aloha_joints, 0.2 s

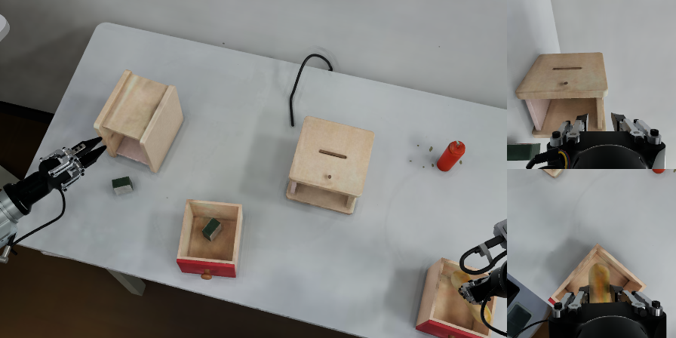R joints 68 44 -149 105 100 -22 -7, 393 -368 122, 11 8 -99, 60 -80 0, 32. L joints 15 -25 80 -63 -154 18 70, 501 373 133, 79 -61 0, 0 0 100, 37. Camera 109 -39 1094, 39 10 -91, 24 -97 0
[0.263, -0.443, 1.405, -1.092, -2.680, 0.315, 1.214, 0.42, 1.185, 0.760, -2.605, 1.827, 1.742, -0.377, -0.128, 0.35]

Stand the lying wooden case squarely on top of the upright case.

[0.259, -0.449, 1.400, -1.092, -2.684, 0.314, 1.204, 0.43, 1.184, 0.758, -2.603, 1.826, 1.740, -0.379, -0.128, 0.00]
